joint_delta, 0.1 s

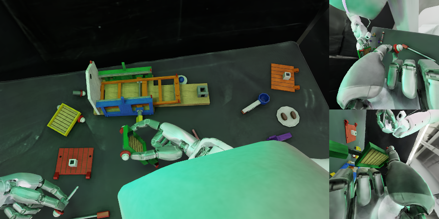R joints 47 -40 7 109 -56 -30 -9, 353 102 168, -6 98 -19, -91 2 41, 69, tips -55 -57 201, -57 -145 201, -25 -78 97, -5 -81 92, 14 -86 82. L joints 151 -67 -100 105 -20 35 -9, 241 296 152, -55 -75 -37, 31 23 -92, 10, tips -42 84 192, -43 103 192, -27 76 99, -5 78 94, 13 84 84. Camera 159 60 799, 41 -7 -91, -17 -98 0

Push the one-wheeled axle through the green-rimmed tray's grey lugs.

R500500500500500500500486t500501500 L490500508497509502499490l500500500
